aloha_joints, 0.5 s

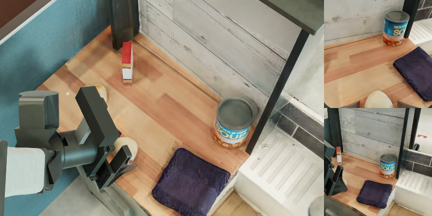R joints 41 94 25 17 50 44, 285 102 18, 80 -32 -51, -37 -93 2, 66. Camera 104 -155 803, 33 30 -89, 67 -75 0
[0.714, 1.646, 0.433, 0.293, 0.869, 0.770, 0.89]

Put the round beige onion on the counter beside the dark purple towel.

[0.845, 1.430, 0.493, -0.122, 0.939, 0.942, 0.88]
